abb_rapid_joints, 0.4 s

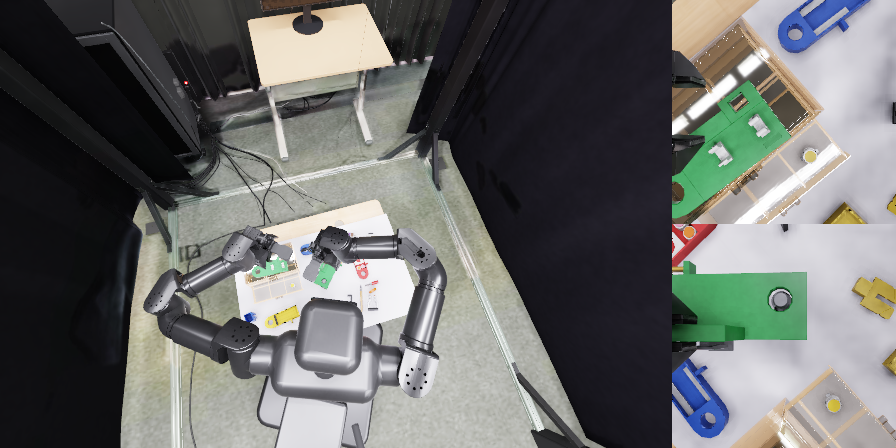R joints -101 -14 112 -108 -14 18 66, 359 48 181, 0 0 -100, 34 94 0, 12. L joints -49 73 -61 -131 -9 34 -88, 359 275 180, -3 -8 -100, -94 35 0, 38. Camera 66 -6 1294, 38 2 -92, 8 -100 2
T_ROB_R: MoveAbsJ [-100.8,-14.4,111.7,-107.6,-13.9,18.3,66.3], vmax, fine, tool0;
T_ROB_R: g_MoveTo 11.8;
T_ROB_L: MoveAbsJ [-49.4,73.5,-60.8,-130.9,-8.9,34.5,-87.7], vmax, fine, tool0;
T_ROB_L: g_MoveTo 37.6;

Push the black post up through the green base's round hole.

T_ROB_R: MoveAbsJ [-96.5,-14.1,111.8,-106.3,-10.0,18.8,66.2], vmax, fine, tool0;
T_ROB_R: g_MoveTo 0.0;
T_ROB_L: g_MoveTo 38.3;
